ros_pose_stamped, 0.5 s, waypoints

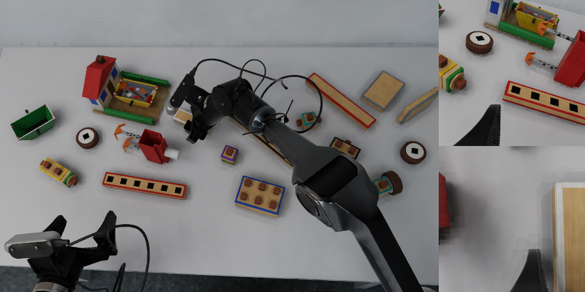R 444 106 20, 21 44 -87, 90 -43 0, 50. L 173 285 144, 92 -8 -39, 1 -97 23, 100. Camera 1 -6 849, 41 6 -91, 1 -100 -6
right_pose: {position: {x: 0.4440, y: 0.1055, z: 0.0199}, orientation: {x: -0.819, y: -0.517, z: -0.213, w: 0.132}}
right_gripper: {position: 0.0502}
left_pose: {position: {x: 0.1728, y: 0.2855, z: 0.1444}, orientation: {x: 0.831, y: 0.066, z: 0.545, w: 0.093}}
left_gripper: {position: 0.0998}

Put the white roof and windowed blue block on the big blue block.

right_pose: {position: {x: 0.4482, y: 0.1085, z: 0.0149}, orientation: {x: -0.819, y: -0.514, z: -0.217, w: 0.134}}
right_gripper: {position: 0.0000}
left_pose: {position: {x: 0.1728, y: 0.2855, z: 0.1445}, orientation: {x: 0.831, y: 0.066, z: 0.545, w: 0.093}}
